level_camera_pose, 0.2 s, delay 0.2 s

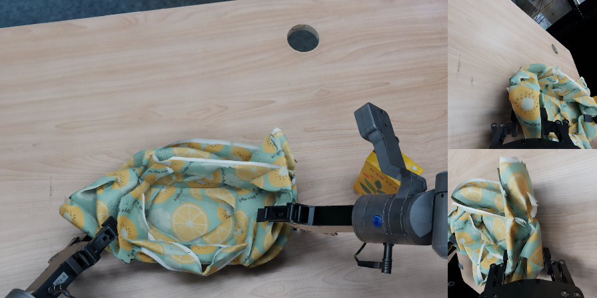R 75 889 287, -67 71 22, 73 69 2, 45. L -160 889 271, 49 39 78, 65 -76 -2, 31. Camera 941, 0 92 40, 100 0 0
R519722322433571522573569502045 L460722318549539578565424498031

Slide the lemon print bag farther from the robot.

R515721332442578522580559500042 L459721329546543578571430497028
